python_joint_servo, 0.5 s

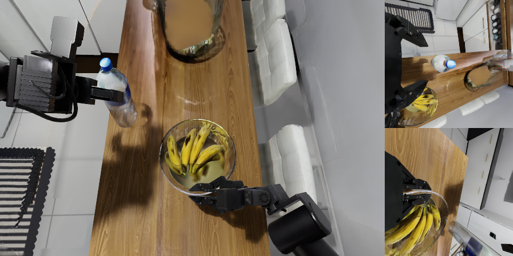R joints -7 -41 25 -131 5 32 60, 353 -31 70, 15 74 -65, 98 0 22, 12. L joints -98 45 -73 -76 148 69 69, 581 221 282, 44 -9 -89, -17 -98 1, 103. Camera 233 11 859, 40 -5 -92, -3 -100 4
right.servo_j([-0.120, -0.721, 0.442, -2.278, 0.083, 0.566, 1.056])
right.gripper.move(0.012)
left.servo_j([-1.708, 0.790, -1.267, -1.327, 2.580, 1.206, 1.205])
left.gripper.move(0.103)

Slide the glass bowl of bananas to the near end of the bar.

right.servo_j([0.289, -0.871, 0.304, -2.587, 0.093, 0.563, 0.913])
right.gripper.move(0.004)
